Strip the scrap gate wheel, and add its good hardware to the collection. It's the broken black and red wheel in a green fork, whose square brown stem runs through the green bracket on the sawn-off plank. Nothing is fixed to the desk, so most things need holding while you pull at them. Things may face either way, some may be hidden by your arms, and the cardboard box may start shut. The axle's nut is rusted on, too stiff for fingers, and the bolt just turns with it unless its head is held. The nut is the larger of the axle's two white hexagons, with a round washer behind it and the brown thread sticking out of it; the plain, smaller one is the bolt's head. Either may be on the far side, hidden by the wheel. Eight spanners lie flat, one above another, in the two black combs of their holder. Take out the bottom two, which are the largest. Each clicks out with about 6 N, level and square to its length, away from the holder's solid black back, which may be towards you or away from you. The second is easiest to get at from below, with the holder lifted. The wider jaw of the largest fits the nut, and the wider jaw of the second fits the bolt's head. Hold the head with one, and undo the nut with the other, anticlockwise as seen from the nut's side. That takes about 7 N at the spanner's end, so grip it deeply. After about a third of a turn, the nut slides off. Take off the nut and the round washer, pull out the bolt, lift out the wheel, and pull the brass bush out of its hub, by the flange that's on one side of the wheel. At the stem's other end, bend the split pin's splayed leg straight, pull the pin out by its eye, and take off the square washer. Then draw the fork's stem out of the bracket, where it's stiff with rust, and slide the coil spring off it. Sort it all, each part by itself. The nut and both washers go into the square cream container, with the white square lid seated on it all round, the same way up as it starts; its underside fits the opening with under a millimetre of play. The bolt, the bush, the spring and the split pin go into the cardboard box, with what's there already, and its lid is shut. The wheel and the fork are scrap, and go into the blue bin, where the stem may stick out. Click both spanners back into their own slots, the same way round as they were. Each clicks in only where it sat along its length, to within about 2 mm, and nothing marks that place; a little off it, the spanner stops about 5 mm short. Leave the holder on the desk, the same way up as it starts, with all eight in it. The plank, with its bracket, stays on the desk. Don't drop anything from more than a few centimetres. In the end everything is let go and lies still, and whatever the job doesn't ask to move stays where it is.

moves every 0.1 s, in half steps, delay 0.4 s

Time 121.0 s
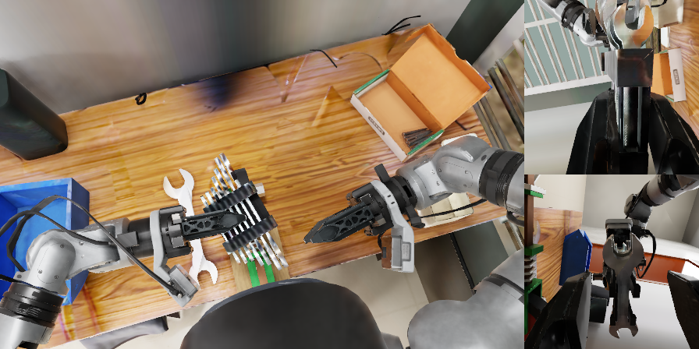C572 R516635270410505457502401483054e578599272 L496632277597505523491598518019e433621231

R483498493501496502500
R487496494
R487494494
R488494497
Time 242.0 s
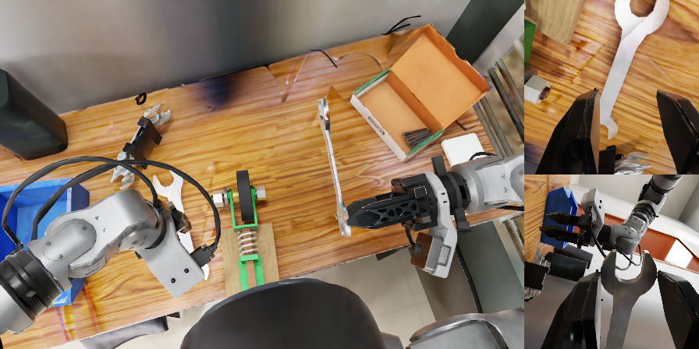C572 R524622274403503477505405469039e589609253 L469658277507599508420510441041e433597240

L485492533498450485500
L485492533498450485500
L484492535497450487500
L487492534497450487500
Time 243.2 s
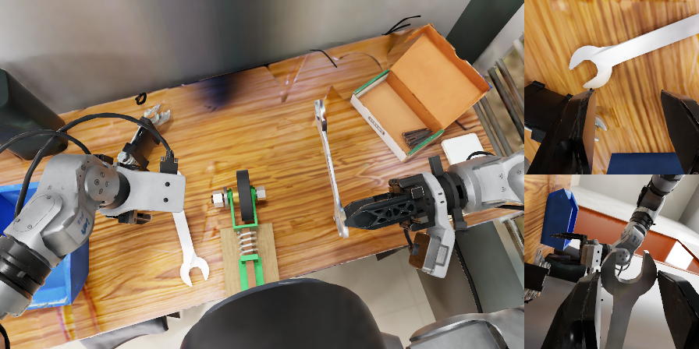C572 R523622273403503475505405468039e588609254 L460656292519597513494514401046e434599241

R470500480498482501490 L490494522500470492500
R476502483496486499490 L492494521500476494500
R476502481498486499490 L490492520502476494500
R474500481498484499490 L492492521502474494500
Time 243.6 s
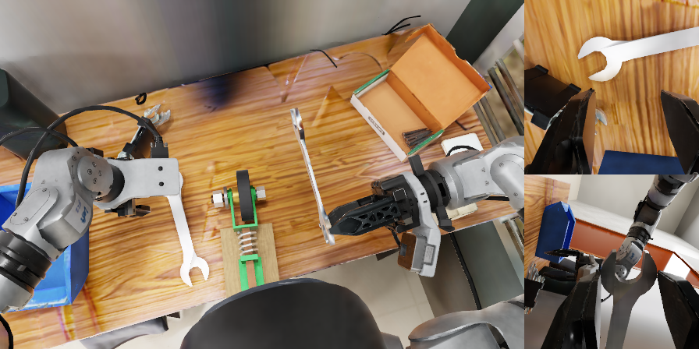C572 R519622271406504467507406468039e587610258 L459655295521597515510513401046e434599242

R470498480498482501490 L489490524500470492500
R476500483496484499490 L492492521500476494500
R477502486496486499490 L490492522502474492500
R475500485498486499490 L490492522502472492500
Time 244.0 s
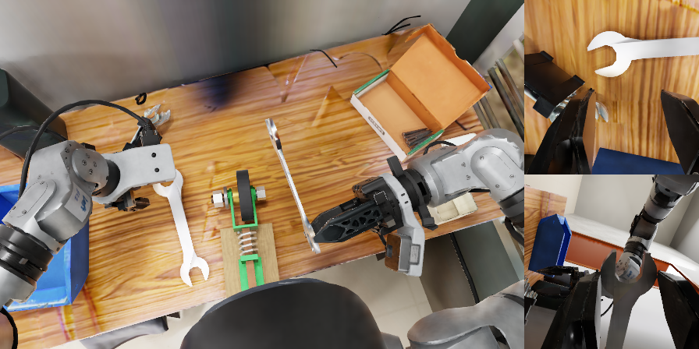C572 R515622269409504459509405469039e584612263 L457655297521596517524511404046e435599244

R472498482498484501490 L489490524500470492500
R479500486498488499490 L492492521500478494500
R488500493498492499490e490494514 L490490522500472494500
R497498497e498490508 L486488527502466492500
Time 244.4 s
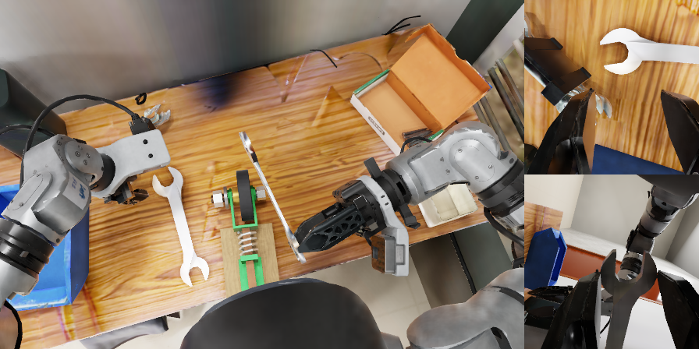C572 R510622266413505451512405470039e581614267 L455654300522596519538509408046e435600245

R498496499 L489488526502468492500
L487488525502470492500
L488490522500470492500
L489490524500470492500
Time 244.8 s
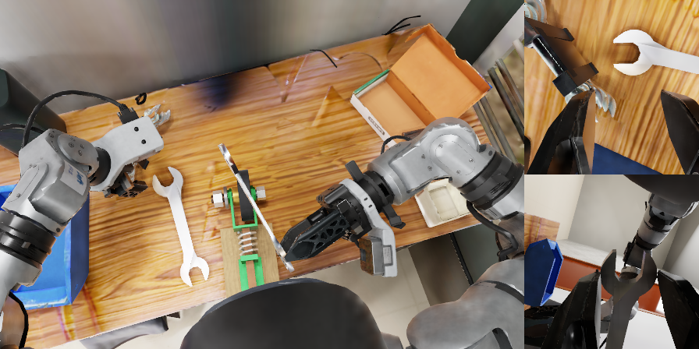C572 R507622264416505445513405471039e578615270 L454654302522595521552506415046e436600247

L491492518502476494500
L491492518502480494500
L491492516502480494500
L491492518502478494500
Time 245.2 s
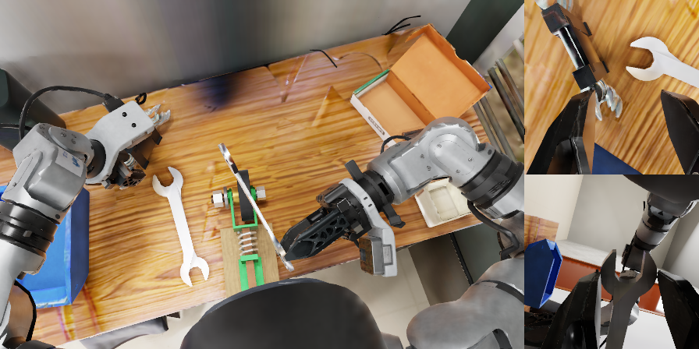C572 R507622264417504445514405472039e578615271 L452653305522594524566503425046e438600249

L491492516502480494500
L494492515501480496500
L495494511501486496500
L495494511501486496500
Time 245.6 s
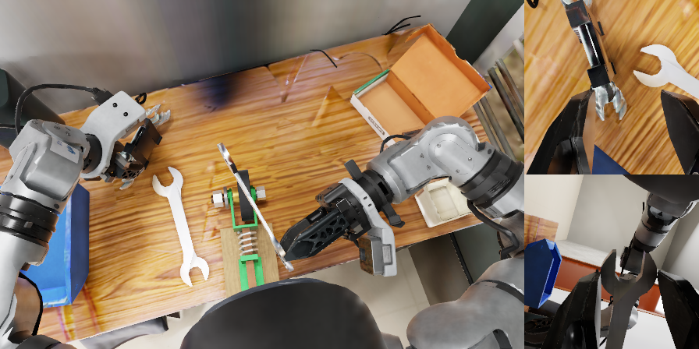C572 R507622264417504445514405471039e578614271 L450653308522594526575501434046e439601250

L494494513501486496500
L492494514499484496500
L494494515499482496500
L492492514501482496500
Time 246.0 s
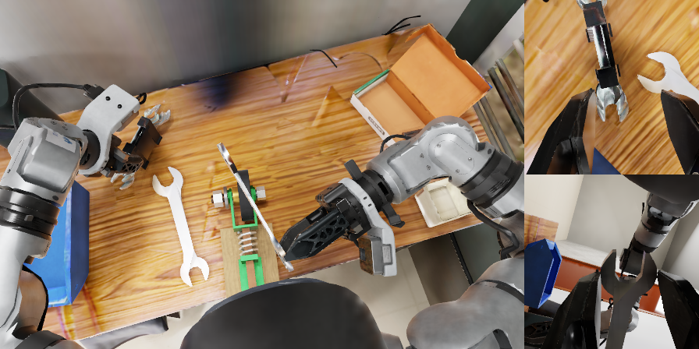C572 R507622264417504445514405471039e578614271 L449652309522594528581499441046e440601252

L493488517503482497500
L493488517503484497500
L493490517501484496500
L494488513503488497500
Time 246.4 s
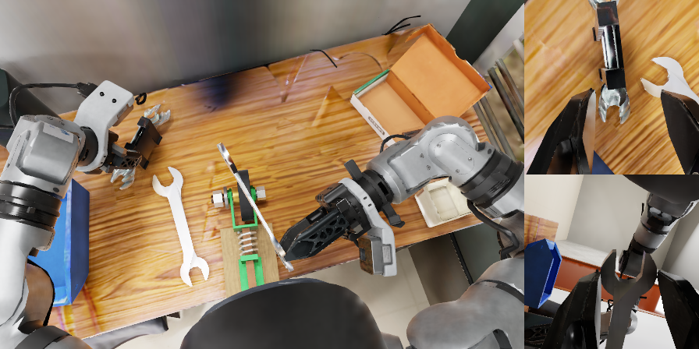C572 R507622264417504445514405471039e578614271 L448653310521594528586496449046e441602253

L497490510502492499500
L498490508
L497492505
L498492506
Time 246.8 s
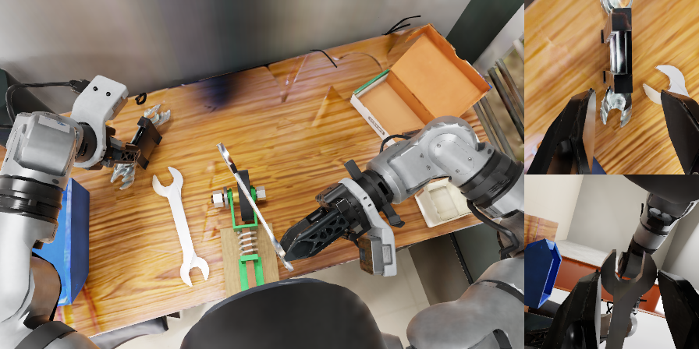C572 R507622264417504445514405471039e578614271 L447652312521593530590494457046e442602255

L500492506
L500492506
L500492506
L500492506
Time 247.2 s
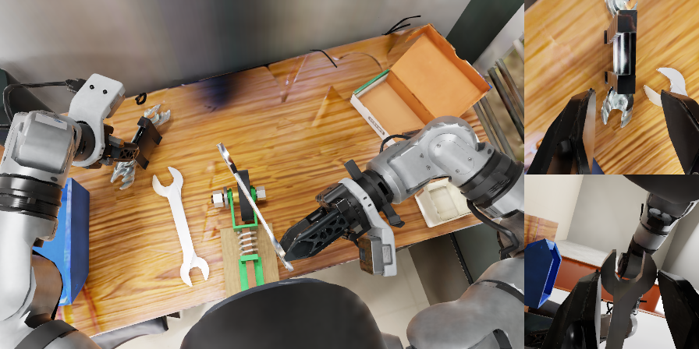C572 R507622264417504445514405471039e578614271 L447652312521593530591493459046e442602255

L500492506
L501494504
L499496502
hold
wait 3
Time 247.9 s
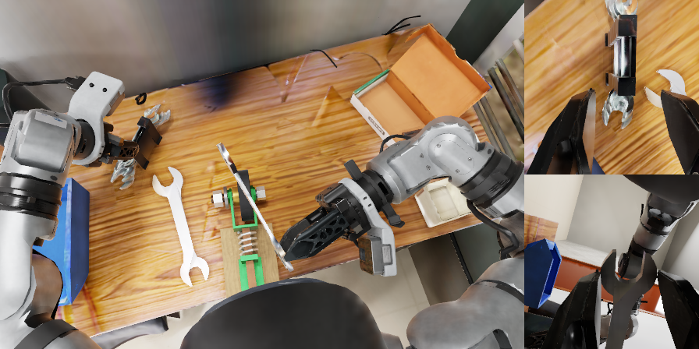C572 R507622264417504445514405471039e578614271 L447651313520593531591494459046e443602255

L505520514
L510540523499500504500
L509550527
L497548518498498506500
L493540512
L494536509
L495524505
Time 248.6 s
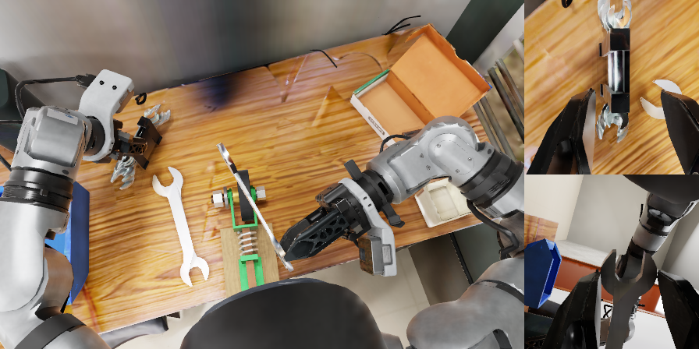C572 R507622264417504445514405471039e578614271 L450654316522593531590493458046e445603257

L493522502
L496520501
L498522501
L496522501
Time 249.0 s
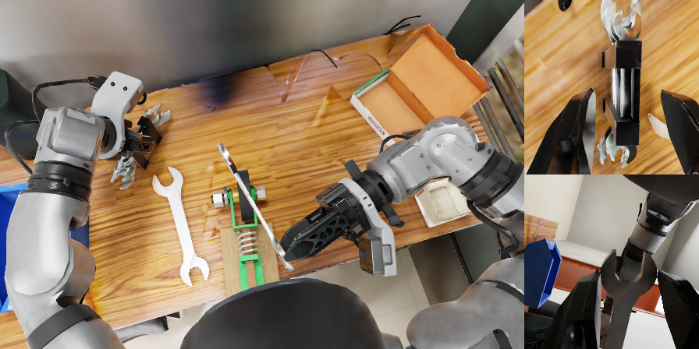C572 R507622264417504445514405471039e578614271 L450660318520593532591494459046e449606260

L496522501
L496522499
L494520498
L495516497
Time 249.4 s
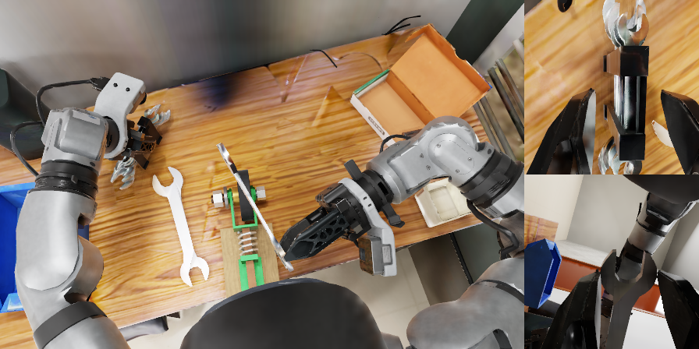C572 R507622264417504445514405471039e578614271 L450662320520593532591495459046e450608261

L495512497
L495508495
L493508494
L493508494
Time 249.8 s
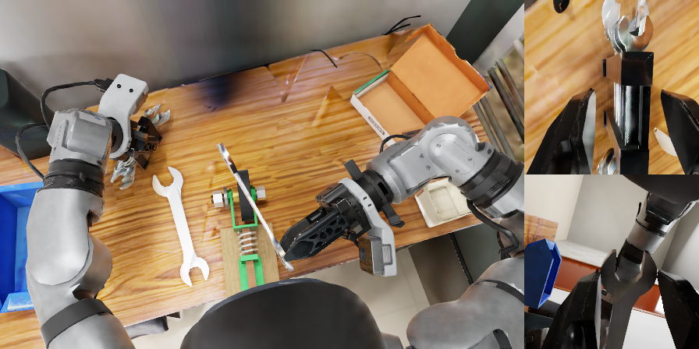C572 R507622264417504445514405471039e578614271 L451665320520593532591495460046e452609262

L493508494
L493508494
L493508494
L493508494
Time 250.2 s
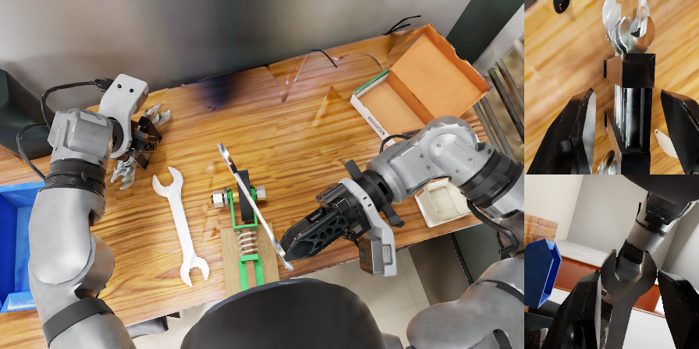C572 R507622264417504445514405471039e578614271 L451665320520593532591495460046e452609262

L493508494
L493508494
L495506497
L495506497
L495506497
L499504498
L497504497
L497504497
L497504497
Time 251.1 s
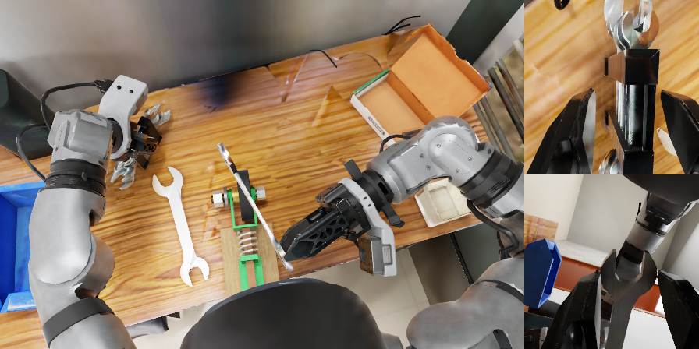C572 R507622264417504445514405471039e578614271 L450665320519593532591495460046e452609262

L499504498
L499504498
L499504498
L499504498
L499504498
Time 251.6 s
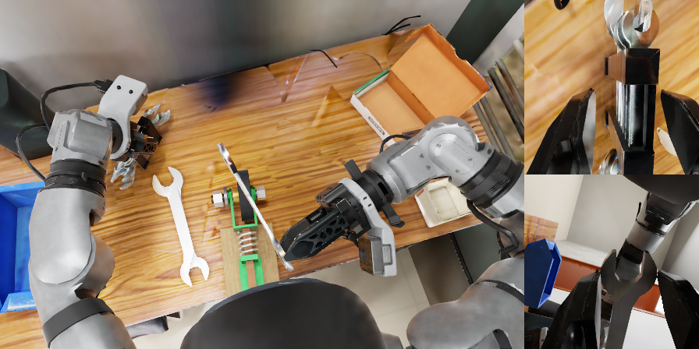C572 R507622264417504445514405471039e578614271 L450665320519593532591495459046e452609262

L499504498
L499504498
L499504498499500502460
L499504498499500502460
L499504498498500501466
L497502497498500501481
L497502497499500502481
L497504497499500502481
L499502498
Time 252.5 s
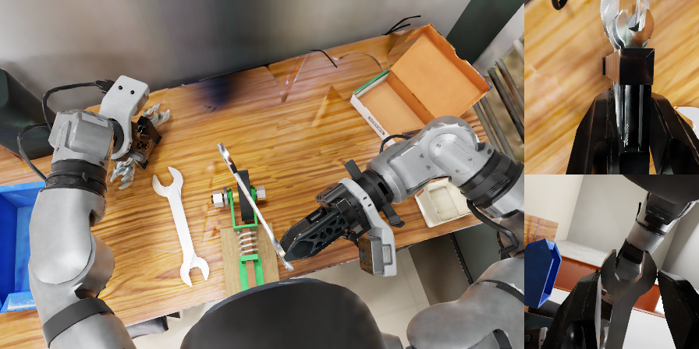C572 R507622264417504445514405471039e578614271 L450666320519593531591495459019e452609262

L499502498
hold
hold
L499502498
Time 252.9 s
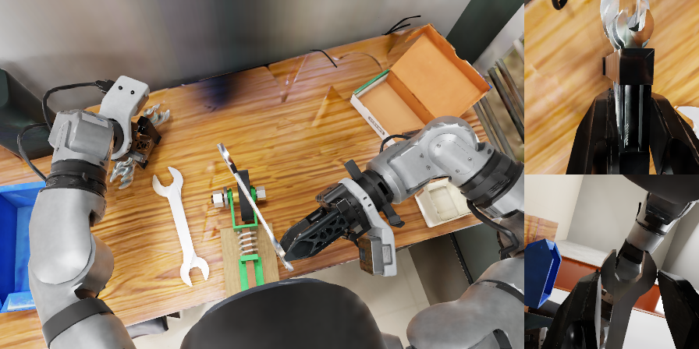C572 R507622264417504445514405471039e578614271 L450666320519593531591496459019e452609262

L499502498
L499502498
hold
L499502498
L499502498
L499502498
L499502498
hold
L499502498
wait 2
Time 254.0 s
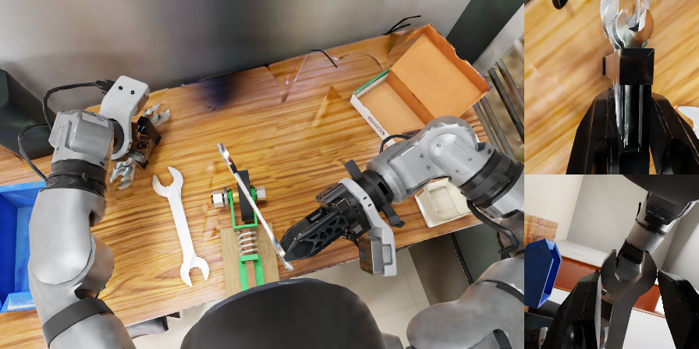C572 R507622264417504445514405471039e578614271 L450665320518593531591496459019e452609262

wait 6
L498464499
L498424499
L502400501504504501490
L515392506513512499490
L524426494522522502490
L530452487532530502490
L540466488541536503490
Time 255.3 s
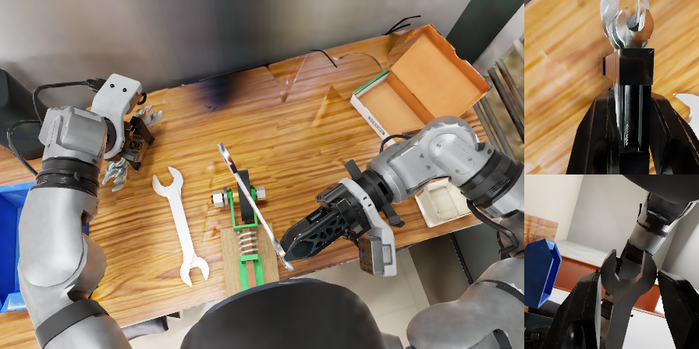C572 R507622264417504445514405471039e578614271 L448660318517594530592496461019e450606261

L554464492545542502490
L554458498549542501490
L550456499549542501490
L548454498549540501490
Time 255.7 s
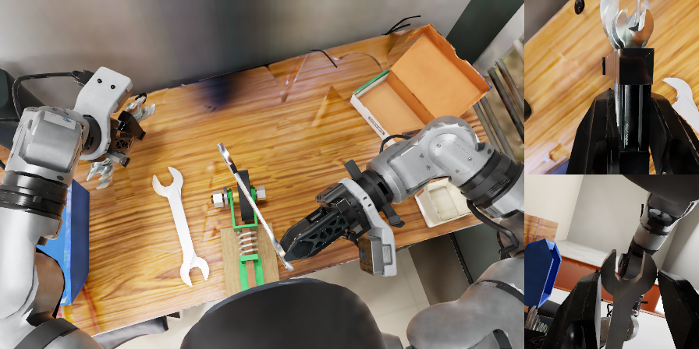C572 R507622264417504445514405471039e578614271 L448651314517592536588502453019e442602254

L548452498551540501490
L544452497553538504490
L544450497553540502490
L542450497553540502490
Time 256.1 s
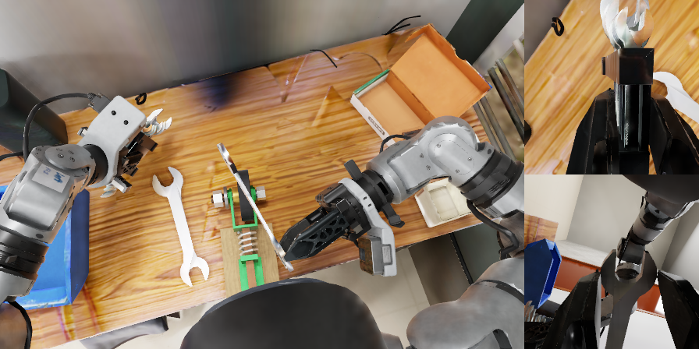C572 R507622264417504445514405471039e578614271 L453650309525584548576514437019e434604242

L540448496553540502490
L541448494553540504490
L540450490553540504490
L541454486551540503490
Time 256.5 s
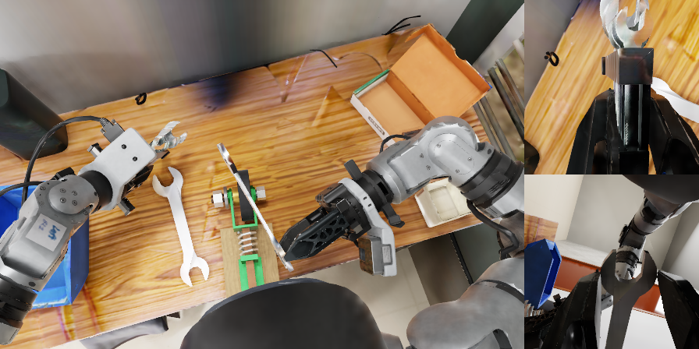C572 R507622264417504445514405471039e578614271 L458649305534573559563529428019e431605233

L540458484551538503490
L538458483549538503490
L532460482549538503490
L530460479547538502490
